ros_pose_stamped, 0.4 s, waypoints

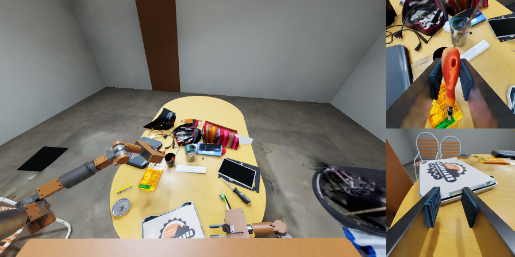R 230 -100 61, 3 93 -36, 100 -3 0, 30. L 584 181 191, 47 -46 -75, -67 -74 3, 22. Base. Camera 55 -1 820, 78 -1 -63, 0 -100 1
right_pose: {position: {x: 0.2300, y: -0.1003, z: 0.0614}, orientation: {x: -0.593, y: -0.572, z: -0.406, w: 0.395}}
right_gripper: {position: 0.0297}
left_pose: {position: {x: 0.5838, y: 0.1813, z: 0.1908}, orientation: {x: 0.875, y: -0.332, z: 0.324, w: 0.140}}
left_gripper: {position: 0.0215}
base: {forward: 0.0000, left: 0.0000, turn_left: 0.000}

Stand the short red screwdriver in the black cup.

right_pose: {position: {x: 0.2299, y: -0.1002, z: 0.0614}, orientation: {x: -0.592, y: -0.573, z: -0.406, w: 0.395}}
right_gripper: {position: 0.0298}
left_pose: {position: {x: 0.6704, y: 0.1468, z: 0.1946}, orientation: {x: 0.777, y: -0.300, z: 0.508, w: 0.219}}
left_gripper: {position: 0.0000}
base: {forward: 0.0000, left: 0.0001, turn_left: 0.000}
